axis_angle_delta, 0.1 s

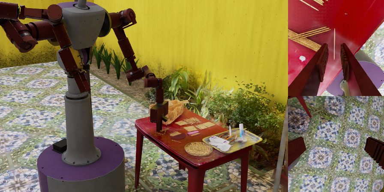R 509 -404 477, 48 1 -88, 56 -77 29, 92. L 450 231 32, 0 0 -100, 14 -99 0, 18. Base. Camera 1404 -1231 881, -55 76 -34, 81 59 0

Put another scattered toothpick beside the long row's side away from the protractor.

right position: 0.0 0.0 0.0; rotation: 0.71 0.70 0.01 0.1
left position: -0.1 -0.1 0.0; rotation: -0.07 -0.21 -0.98 0.6; gripper: 1.9
base: 0.0 0.0 0.0
